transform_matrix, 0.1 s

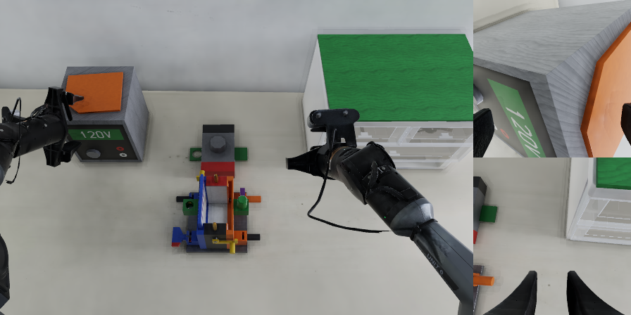R 385 -160 222, 57 6 -82, 8 -100 -2, 22. L 495 367 180, 72 -19 -67, 64 -17 75, 99. Camera 4 4 865, 51 0 -86, 1 -100 0
right matrix: 0.815 0.080 0.573 0.385 0.056 -0.997 0.059 -0.160 0.576 -0.016 -0.817 0.222; gripper: 0.022
left matrix: 0.257 0.644 0.721 0.495 0.966 -0.174 -0.189 0.367 0.004 0.745 -0.667 0.180; gripper: 0.099

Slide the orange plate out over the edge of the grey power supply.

left matrix: 0.254 0.645 0.721 0.494 0.967 -0.169 -0.189 0.366 0.000 0.746 -0.666 0.174
